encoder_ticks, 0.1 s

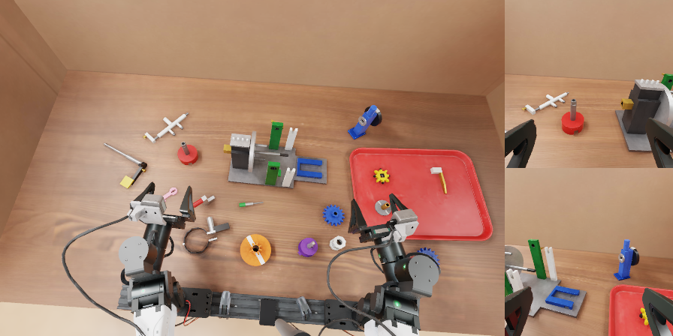R joints -12 22 2 20 -26 1, 261 -232 201, 97 23 -1, 23 -97 -2, 95. L joints 16 17 1 13 21 -5, 257 266 190, 100 -7 -4, -7 -99 12, 95. Camera 36 57 868, 40 1 -92, 7 -100 2
1907,2297,2065,2274,1750,2059,95,2234,2238,2061,2196,2288,1992,95

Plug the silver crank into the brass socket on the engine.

1865,2520,2095,2409,1534,1998,95,2297,2461,2076,2368,2535,2057,95
